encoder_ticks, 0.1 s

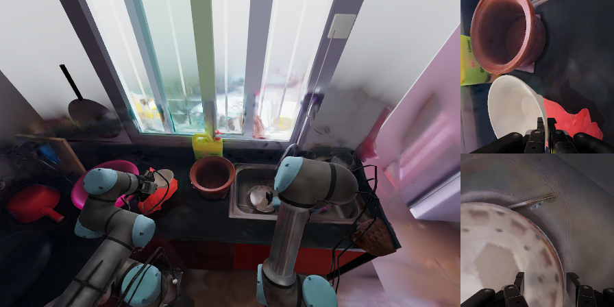R joints 80 -57 126 -159 -90 -135, 490 -251 32, 0 0 -100, -82 -57 0, 54. L joints 76 -134 136 -124 -88 -93, 345 360 420, 51 -9 -86, -84 15 -52, 7. Camera -99 0 1113, 70 3 -72, 5 -100 1
2957,1400,3479,241,1026,512,54,2914,523,3601,643,1045,987,7

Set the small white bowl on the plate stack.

2957,1400,3479,241,1026,513,50,2914,523,3601,643,1045,987,0
